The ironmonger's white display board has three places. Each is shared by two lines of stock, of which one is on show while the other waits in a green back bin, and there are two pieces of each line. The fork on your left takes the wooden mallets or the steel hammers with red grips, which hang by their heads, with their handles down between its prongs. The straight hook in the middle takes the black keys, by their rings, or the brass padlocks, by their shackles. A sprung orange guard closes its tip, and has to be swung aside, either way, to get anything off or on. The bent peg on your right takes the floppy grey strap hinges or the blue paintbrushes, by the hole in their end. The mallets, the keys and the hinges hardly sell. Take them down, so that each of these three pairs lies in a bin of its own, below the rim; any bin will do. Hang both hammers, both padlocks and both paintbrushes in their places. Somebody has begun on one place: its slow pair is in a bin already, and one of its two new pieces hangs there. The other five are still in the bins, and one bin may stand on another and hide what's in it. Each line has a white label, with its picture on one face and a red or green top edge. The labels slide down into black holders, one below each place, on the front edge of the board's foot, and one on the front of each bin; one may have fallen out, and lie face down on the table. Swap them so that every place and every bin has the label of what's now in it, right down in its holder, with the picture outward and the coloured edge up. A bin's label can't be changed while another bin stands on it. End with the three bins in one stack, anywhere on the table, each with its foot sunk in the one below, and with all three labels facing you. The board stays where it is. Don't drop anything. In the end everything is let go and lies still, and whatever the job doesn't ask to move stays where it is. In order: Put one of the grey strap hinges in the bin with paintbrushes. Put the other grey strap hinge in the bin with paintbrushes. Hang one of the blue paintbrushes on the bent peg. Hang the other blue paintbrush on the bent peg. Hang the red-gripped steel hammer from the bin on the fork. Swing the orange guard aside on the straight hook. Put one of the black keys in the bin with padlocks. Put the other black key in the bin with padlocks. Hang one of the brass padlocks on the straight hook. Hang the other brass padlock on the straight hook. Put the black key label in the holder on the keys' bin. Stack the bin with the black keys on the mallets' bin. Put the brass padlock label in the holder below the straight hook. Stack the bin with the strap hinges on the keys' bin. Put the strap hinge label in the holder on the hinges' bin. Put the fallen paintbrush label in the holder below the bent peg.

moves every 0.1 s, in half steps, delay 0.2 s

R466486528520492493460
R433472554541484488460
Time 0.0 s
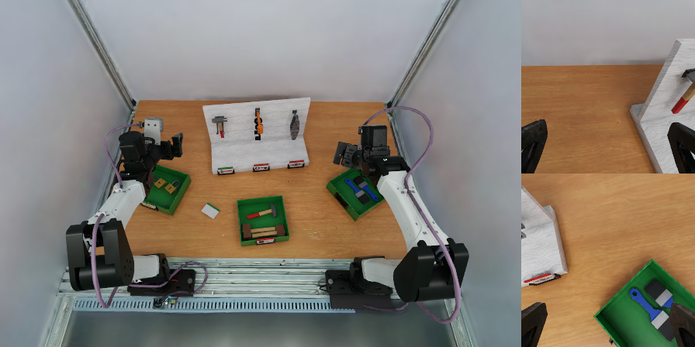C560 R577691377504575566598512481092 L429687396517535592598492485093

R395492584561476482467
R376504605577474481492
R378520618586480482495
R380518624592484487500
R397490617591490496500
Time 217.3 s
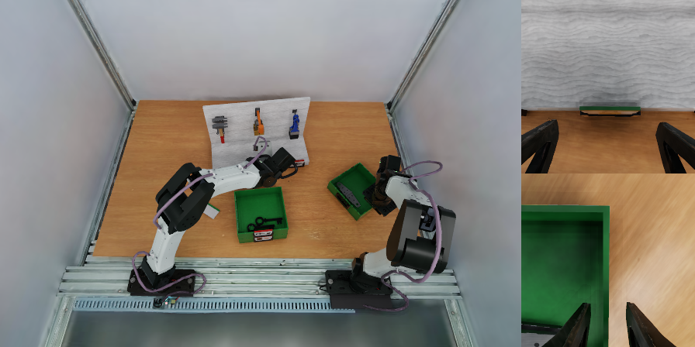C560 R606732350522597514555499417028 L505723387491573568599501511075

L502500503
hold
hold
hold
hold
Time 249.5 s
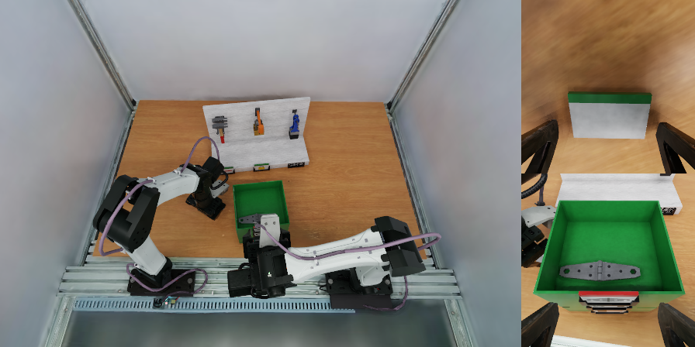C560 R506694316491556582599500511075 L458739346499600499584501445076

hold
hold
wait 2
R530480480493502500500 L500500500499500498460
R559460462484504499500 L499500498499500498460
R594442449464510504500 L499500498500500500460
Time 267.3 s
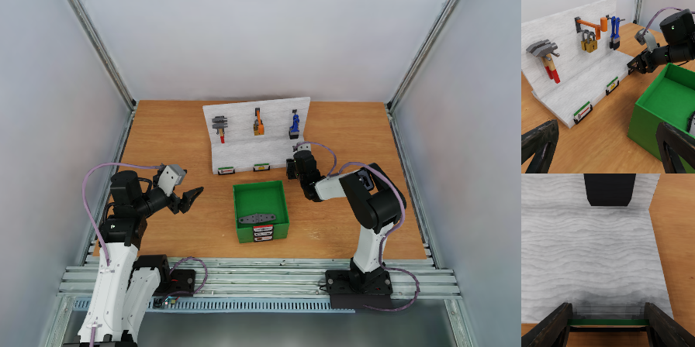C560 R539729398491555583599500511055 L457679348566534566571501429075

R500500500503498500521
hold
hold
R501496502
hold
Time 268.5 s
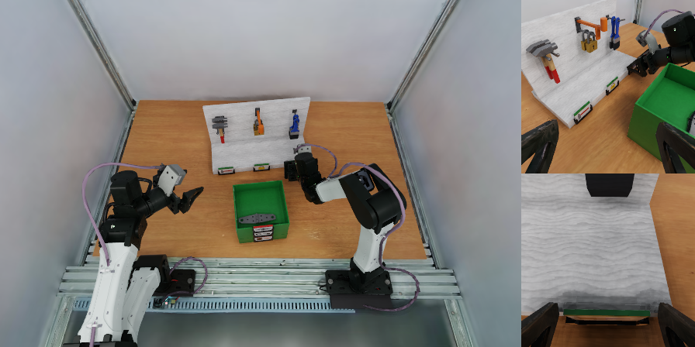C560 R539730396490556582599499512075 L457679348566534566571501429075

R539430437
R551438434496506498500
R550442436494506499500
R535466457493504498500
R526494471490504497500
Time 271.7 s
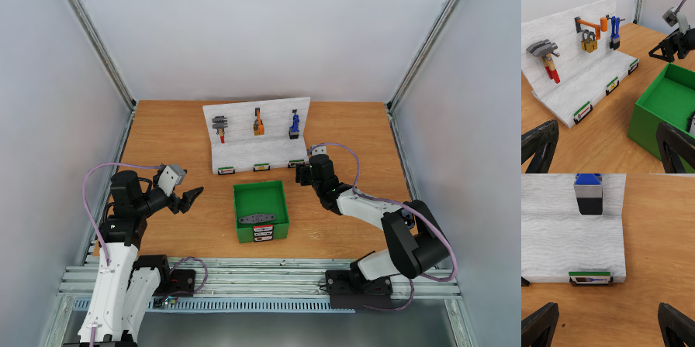C560 R547713383491556583599500511075 L457679348566534566571501429075

done
